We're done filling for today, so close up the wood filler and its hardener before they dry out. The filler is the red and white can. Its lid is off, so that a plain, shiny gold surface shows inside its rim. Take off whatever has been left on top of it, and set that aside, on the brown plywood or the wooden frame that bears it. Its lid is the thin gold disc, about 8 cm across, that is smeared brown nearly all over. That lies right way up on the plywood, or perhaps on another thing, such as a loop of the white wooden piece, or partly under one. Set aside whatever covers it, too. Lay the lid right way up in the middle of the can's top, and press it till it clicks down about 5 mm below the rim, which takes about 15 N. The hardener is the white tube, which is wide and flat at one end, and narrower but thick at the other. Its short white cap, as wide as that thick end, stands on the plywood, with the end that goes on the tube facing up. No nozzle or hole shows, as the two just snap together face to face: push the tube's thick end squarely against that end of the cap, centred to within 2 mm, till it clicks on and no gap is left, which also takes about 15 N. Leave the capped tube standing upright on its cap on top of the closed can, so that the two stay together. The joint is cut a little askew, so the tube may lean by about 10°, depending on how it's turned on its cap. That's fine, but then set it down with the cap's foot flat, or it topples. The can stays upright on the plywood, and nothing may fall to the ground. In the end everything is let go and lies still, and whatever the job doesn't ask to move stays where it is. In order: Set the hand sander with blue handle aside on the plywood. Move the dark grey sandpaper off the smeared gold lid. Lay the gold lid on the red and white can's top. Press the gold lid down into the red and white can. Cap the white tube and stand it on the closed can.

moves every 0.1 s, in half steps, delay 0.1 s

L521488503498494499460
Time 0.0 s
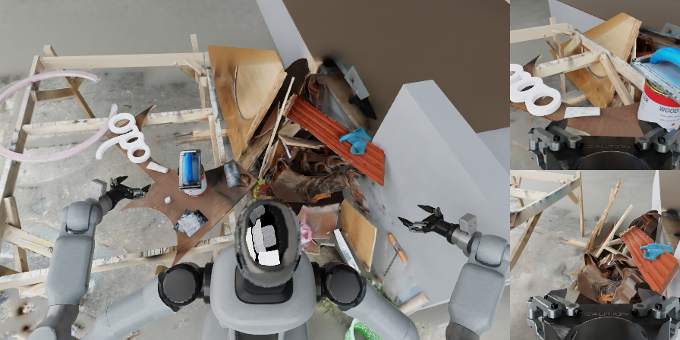C557 R646757378460558571587500549102e627728250 L393756407528557577593502464101e380720259

L540478504497486501460
L577458510497482501465
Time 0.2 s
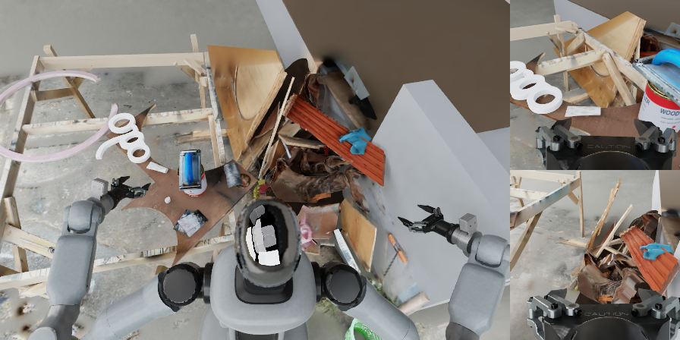C557 R646757378460558571587500549102e627728250 L395755407525558578595501469081e380720259

L596448510494476499484e480404520
L614448509492476503494e472410549
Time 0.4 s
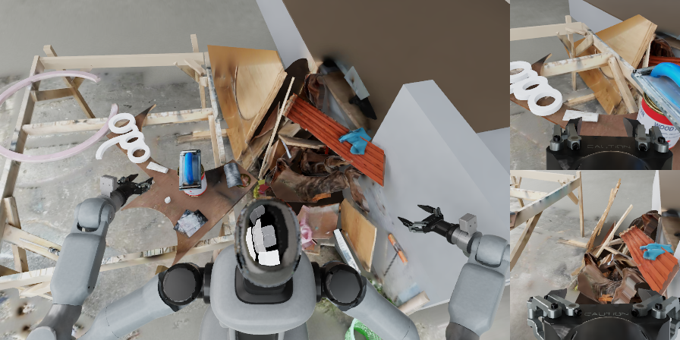C557 R646757378460558571587500549102e627728250 L402750409517559579598500479059e379716261

L617448512494474504500
L621460514495474502500
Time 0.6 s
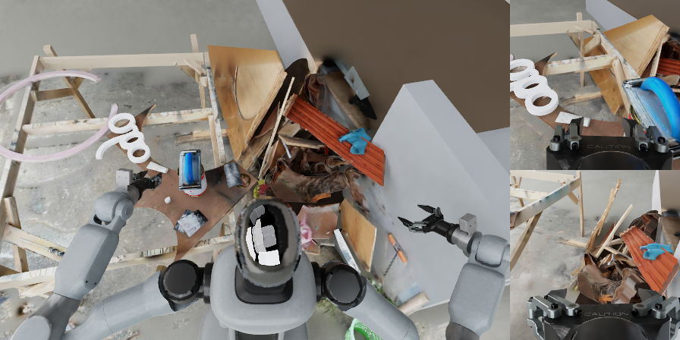C557 R646757378460558571587500549102e627728250 L411745410508561579599500490056e375708267

L626470516493472501500e457500687
L620488516495476502500e470502701
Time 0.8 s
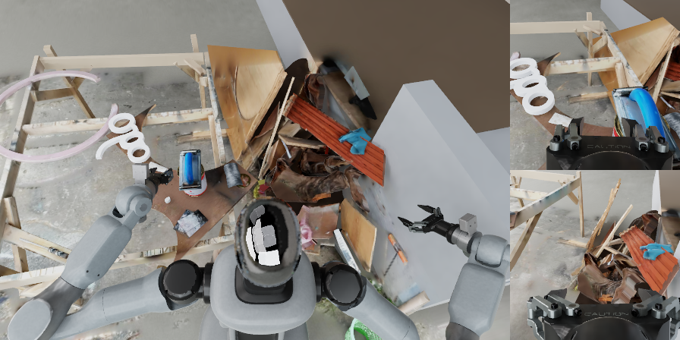C557 R646757378460558571587500549102e627728250 L421742412500562578600500500056e372708280

L612504514495480502500e492502702
L584514508496494500500e504500635
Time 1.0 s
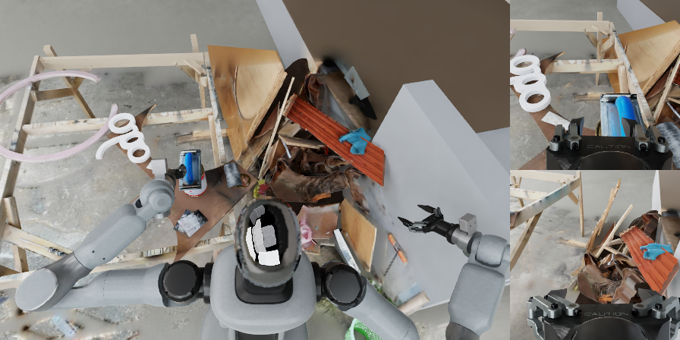C557 R646757378460558571587500549102e627728250 L432741414492563577600500510056e369708298

L552510510
L517506505
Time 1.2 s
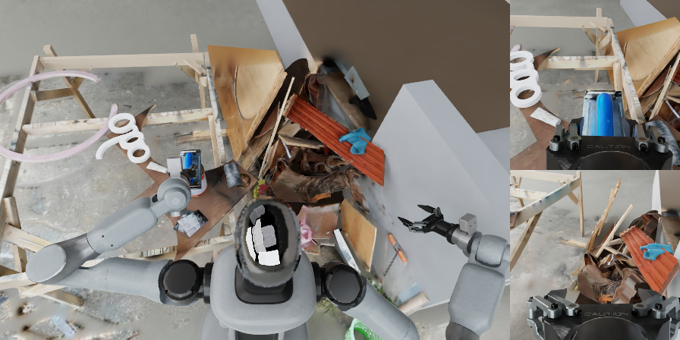C557 R646757378460558571587500549102e627728250 L439742415491564576599500511056e370708311

L505506502
L497502501
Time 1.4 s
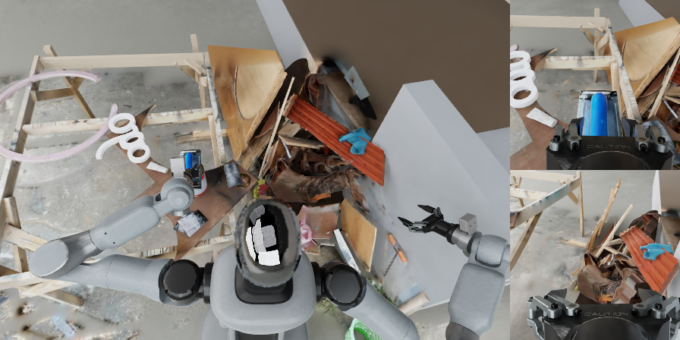C557 R646757378460558571587500549102e627728250 L441742416492564576599500511056e370708313

hold
hold
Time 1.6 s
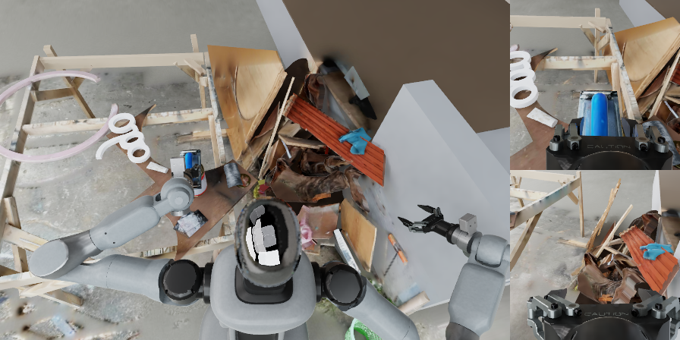C557 R646757378460558571587500549102e627728250 L441742416492564576599500511056e370708313

L495520517500500500494
L492536534500500500494
L492542534497498501490
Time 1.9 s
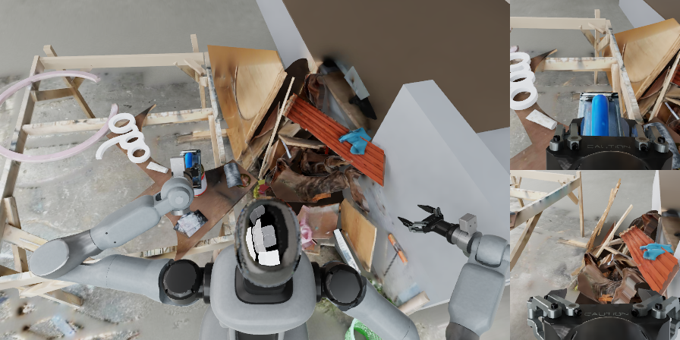C557 R646757378460558571587500549102e627728250 L440744418492563577599500510053e370708314

L493536532498500499492
L497524523498500499491
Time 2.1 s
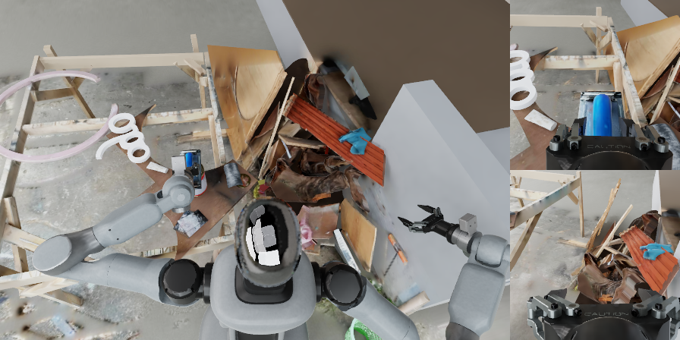C557 R646757378460558571587500549102e627728250 L440748422491564577599501511047e370709316

L494516515500498500494
L499508508500500500469
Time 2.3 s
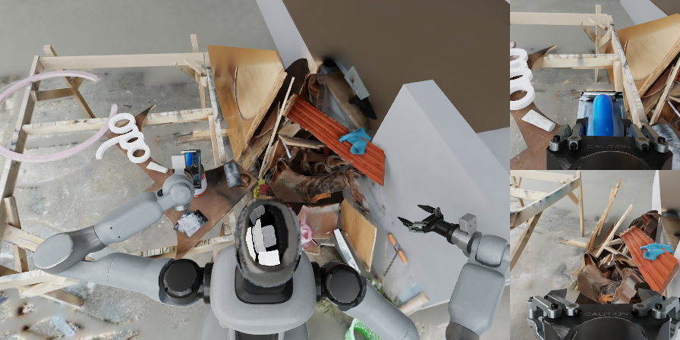C557 R646757378460558571587500549102e627728250 L439750424491564576599501511042e371709316

L500506500498500499471e500490500
L500502500500500500481e500490500
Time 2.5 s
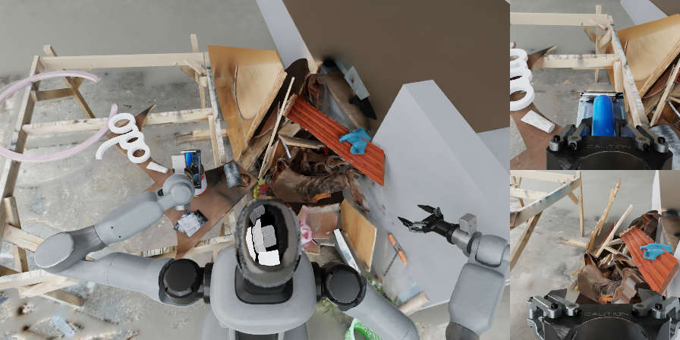C557 R646757378460558571587500549102e627728250 L439751424491564576599501511030e371709317

L500502500500500500483
L500502500500500500483
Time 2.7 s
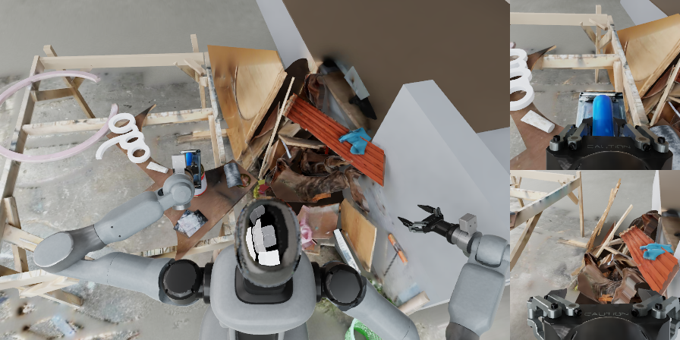C557 R646757378460558571587500549102e627728250 L439751425491564576599501511029e371708317

L500502500500500500483
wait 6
R467504510498502499485 L499480497
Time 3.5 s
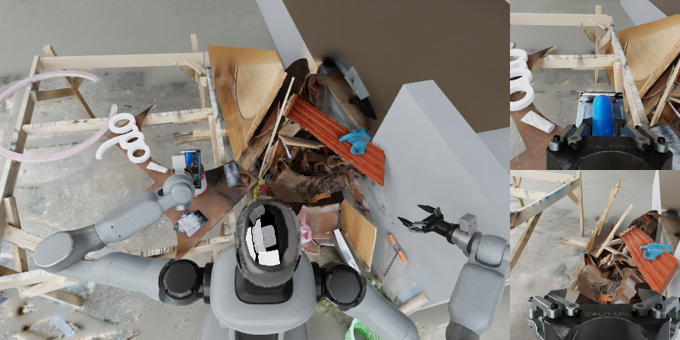C557 R646757378460558571587500549102e627728250 L439751425491564577599501511029e371708317

R435508519495504498485 L496458498
R401508526493502497489e490486483 L467454494502512501490
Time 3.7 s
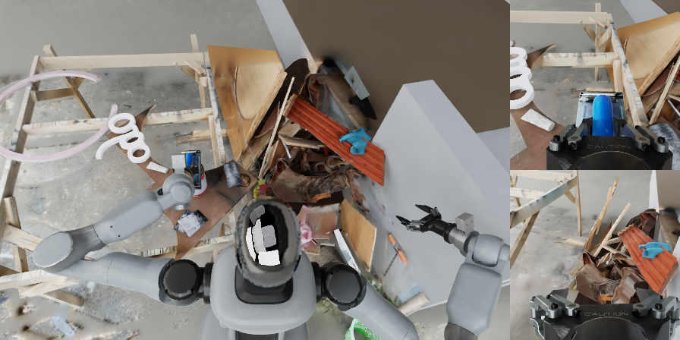C557 R643758379462559571589501546093e627728249 L439749424492565576599500510029e370708315

R390508530493502497500e496478485 L439464490504520500490
R376516528491500496500 L401480481503524499490
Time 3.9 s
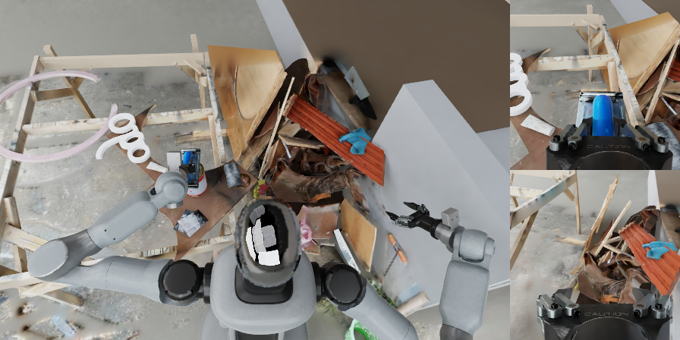C557 R634758383464561571590501544087e626727248 L436746423497565576600500503029e370708308

R365516533491502496500 L390490476502532501490
R358512536491502496500e521452511 L372494472502530501490
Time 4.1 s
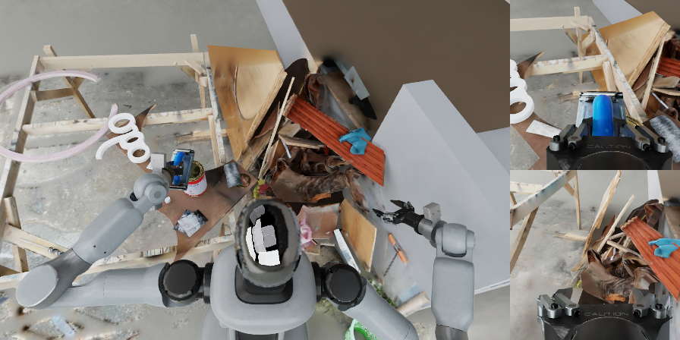C557 R622760386467564569591501542087e626725248 L428745420507564576600500491029e369707291

R355510537491500496500e541392527 L371492470501536503490e532436383
R360524526487502494500 L360502465501542503490e528460416
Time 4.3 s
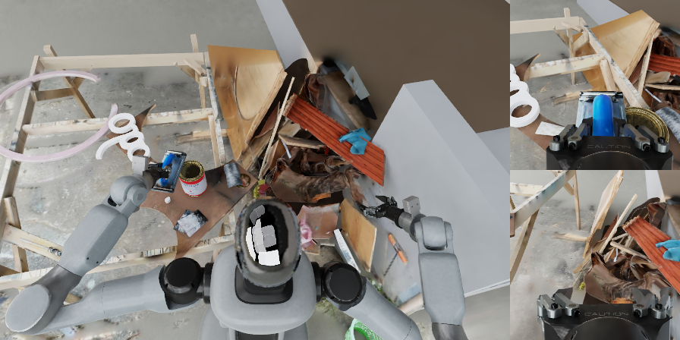C557 R608760391469565569592502540087e629720250 L419745418516564576598500480029e372702279

R362524525487502494500 L350516458499544502490e519482447
R360520526486500496500e558430611 L362552457497548503490e506496481
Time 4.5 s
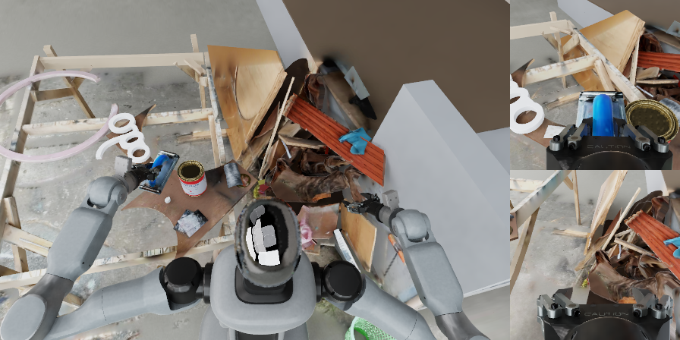C557 R595762395472569567593502537087e634710256 L410745416525563574595500468029e373699273

R361520528489500495500 L374580458497550503490
R364520530489502495500 L414612471496542500490
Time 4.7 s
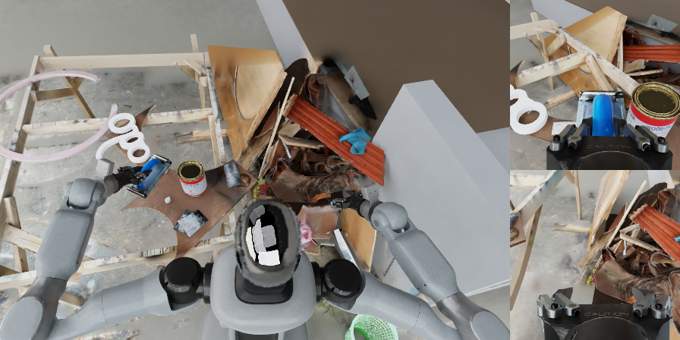C557 R581764399474572565594502535087e640704269 L400750413537563568587501451029e374699272

R363516529489502495500 L455626489496528500490e482530551
R363512534491500496500 L494608499500520500490e485536544
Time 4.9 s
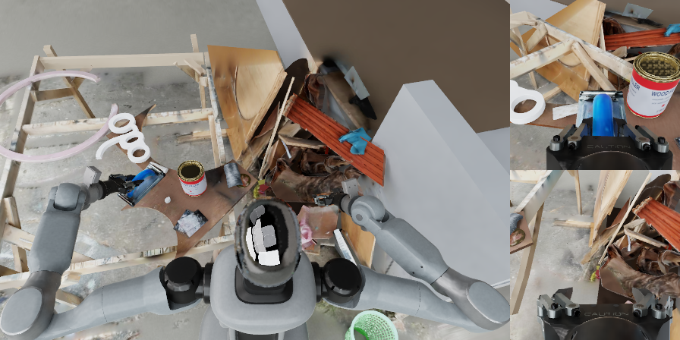C557 R568766402477575562595502532087e645705288 L392763410546564561580501439029e372700276

R363512534493500497500 L498590505503512499490
R369510539493504497500 L497566503
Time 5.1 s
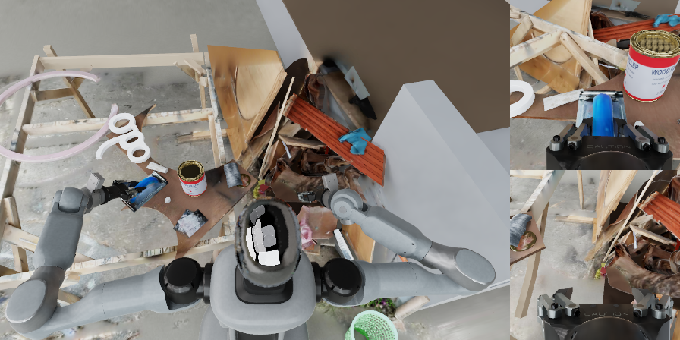C557 R554768406479578559595502531087e645708311 L392774409550564558575501434029e371703280

R369510539491504496500e424486711 L496548505
R370510541491504496500e400470692 L498526505
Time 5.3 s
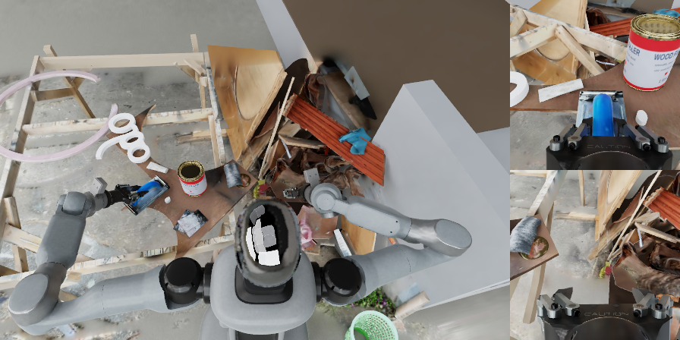C557 R540769409481580557596502529087e639709333 L392781409551564557574500433029e371703283

R378510545492504494500 L500518504e498518504
R376512544491506496500 L499506506e499520497
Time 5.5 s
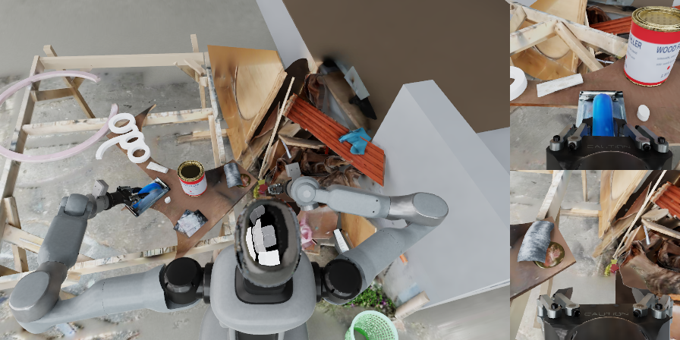C557 R526771413483582554596502528087e628706353 L392784409551564557574500433029e370704284

R376514544493508497500 L500500504
R376520548493506497500e363462597
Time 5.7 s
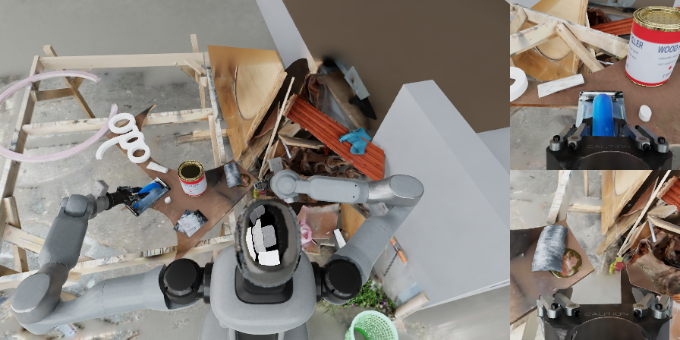C557 R513772417485584552597501526087e615705367 L392784410551564558574501433029e370706284

R380526550493504497500e363458577
R405526557
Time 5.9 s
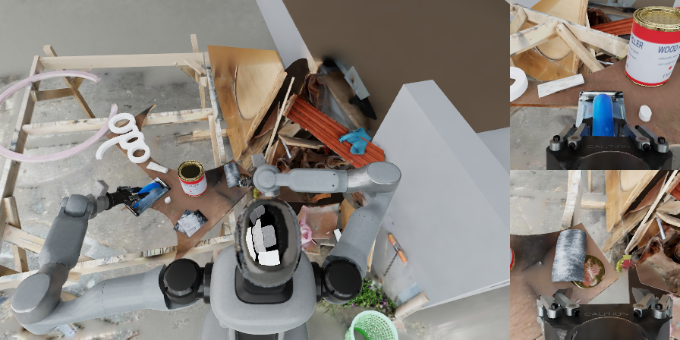C557 R499775421486586549597502524087e601703377 L392784410551564558574501433029e370706284

R422534549
R447532536
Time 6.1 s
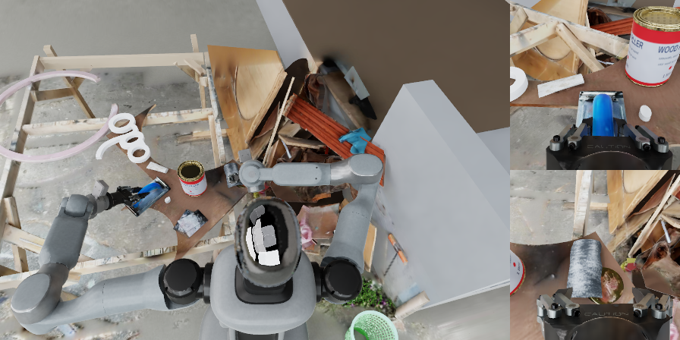C557 R489777426487586549597501524087e590701382 L392784410551564558574501433029e370706284

R465522524e455494513
R484510512e476486505
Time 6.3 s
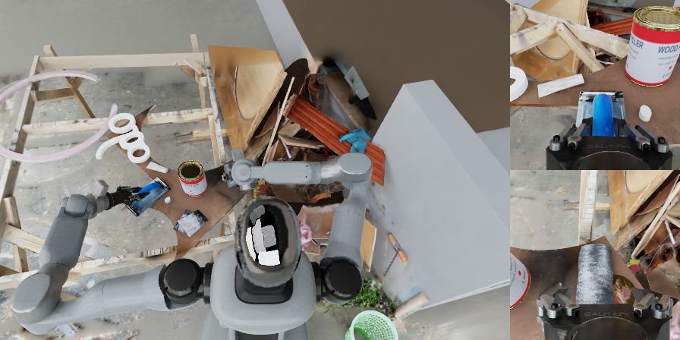C557 R484780429487586549597501524087e584703384 L392784410551564558574501433029e370706284

R497500507
hold
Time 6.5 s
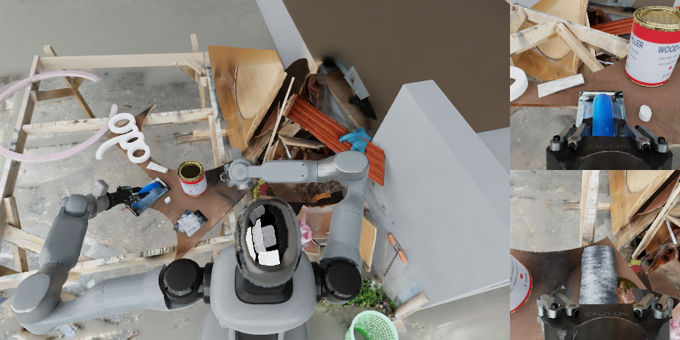C557 R483781430488586549597501523087e582701385 L392784410551564558574501433029e370706284

hold
hold
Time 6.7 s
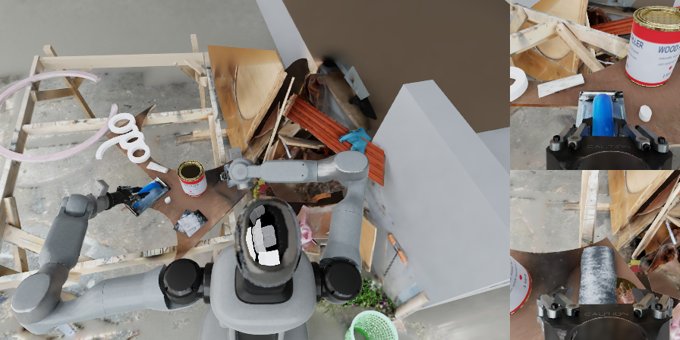C557 R483781430488586549597501523087e582701385 L392784410551564558574501433029e370706284

R494518513 L499500502500500500514
R491534526 L499500502500500500505
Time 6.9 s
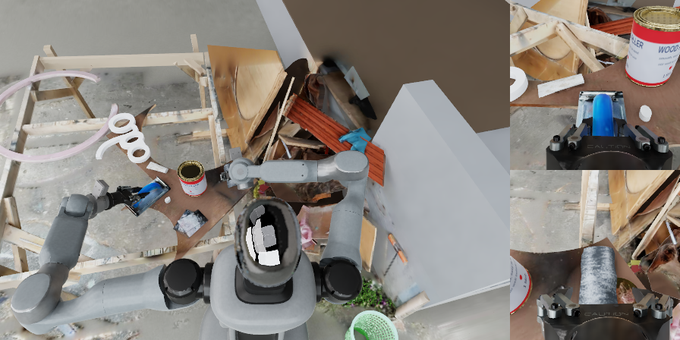C557 R483781431488586549597501523087e581702385 L392784410551564558574501433030e370706284

R491548535498502499495 L500500500500500500527
R489552539498502499495 L499498497500500500522
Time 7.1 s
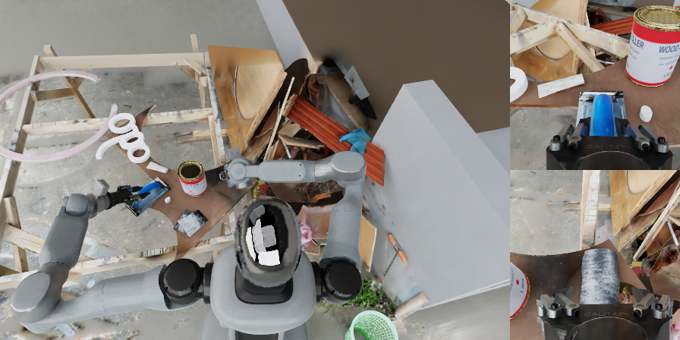C557 R481785434487586549597501523086e580703385 L392784410551564557574501433039e370706284

R492544534 L496474494500500500515
R496534524 L491452490
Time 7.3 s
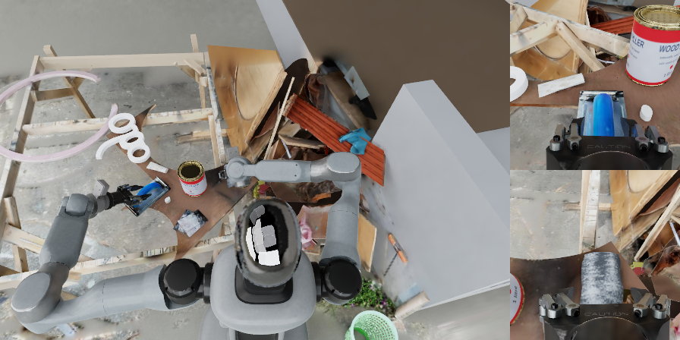C557 R480790438488586549597501523082e577706386 L391784410551564557574501433055e370706284

R497520516 L494420489498504504500
R499514508 L500402485492510509500e503516484
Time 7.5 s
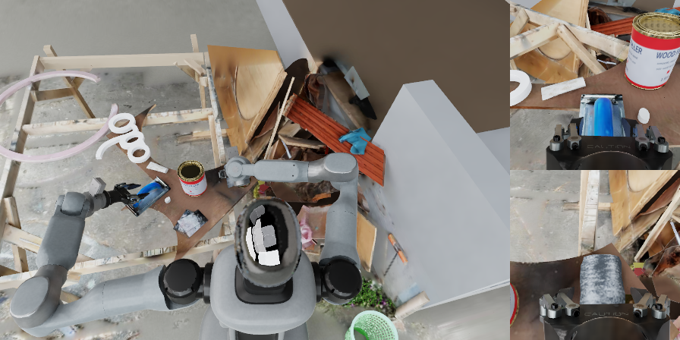C557 R480793440488586549597501523082e576707386 L390778408550566556574500433056e371706282

R498508504500500500495 L517398496486520518500e495514522
R500506500500500500495 L530410502481526524500
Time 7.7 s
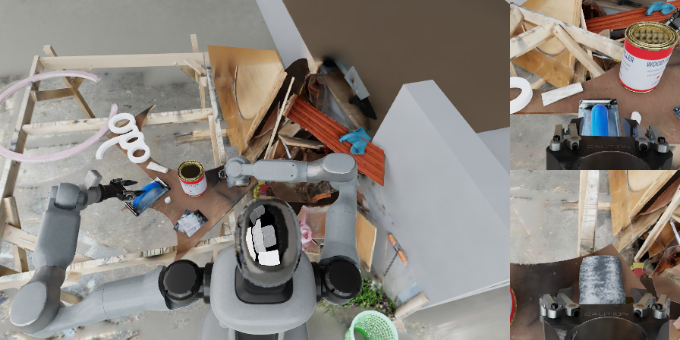C557 R479794441488586549597501523081e575708386 L390769407549571550571501429056e371708282

R500504500500500500476 L534422508483526523500
R500502500500500500479 L524436506485522520500
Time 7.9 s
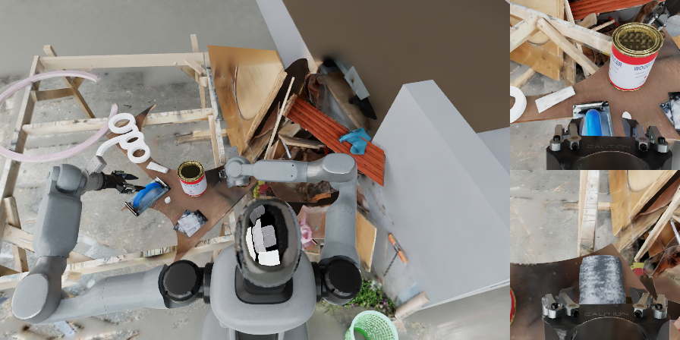C557 R479794441488586549597501523074e575708386 L393761407546580539563501422056e370708289

R501502498500500500486 L516458503487514514500
R501502498500500500492e503514499 L514468504494510508500
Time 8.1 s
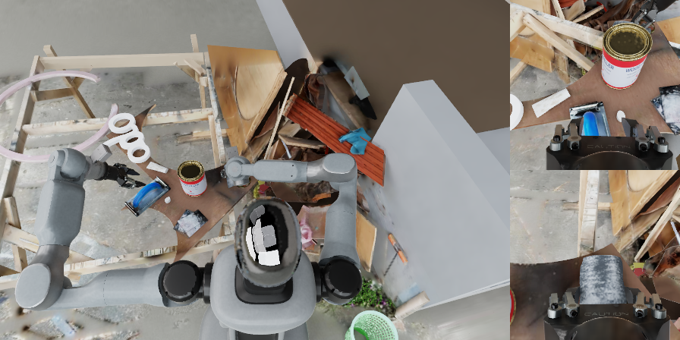C557 R479794441488586549597501523065e575708386 L395755407543585531557501418056e369708295

R501502498500500500493e503514499 L504484500497506503500
R501502498500500500493 L502492501
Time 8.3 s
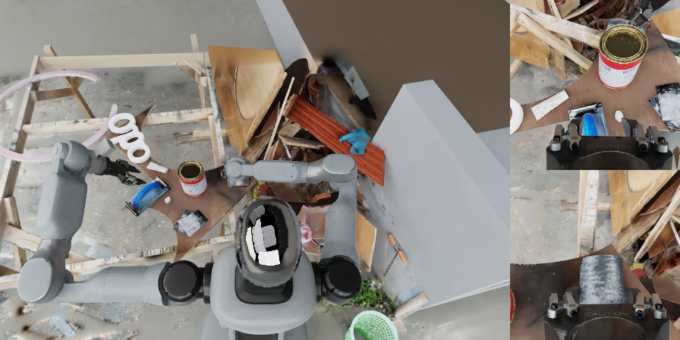C557 R479794441488586549597501522065e576709386 L397753407542587528555501416056e369708299

hold
hold
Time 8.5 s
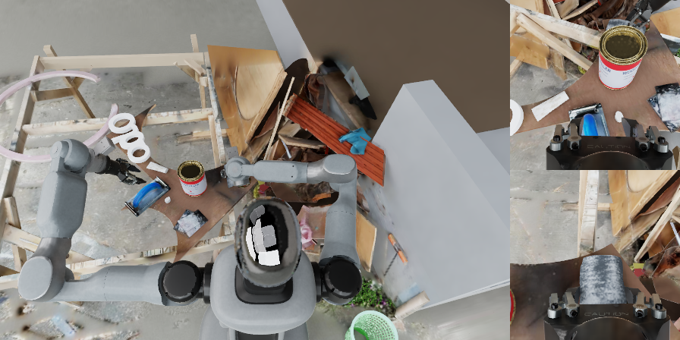C557 R479794441488586549597501522065e576709386 L396752408542587528555500416056e369707300

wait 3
R501482494
R499462488
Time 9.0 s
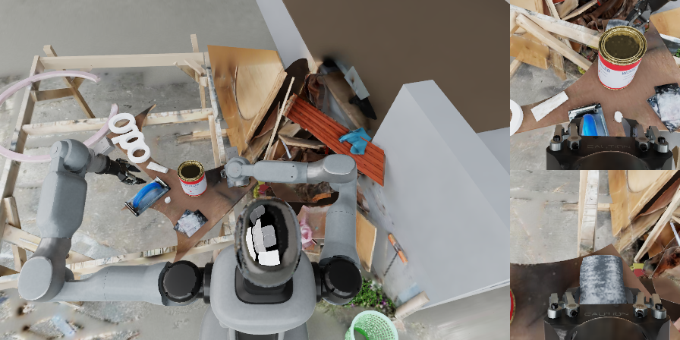C557 R480794440488586549597500522065e576709386 L397752407542587527554500416056e369707299

R491462457
R485476424
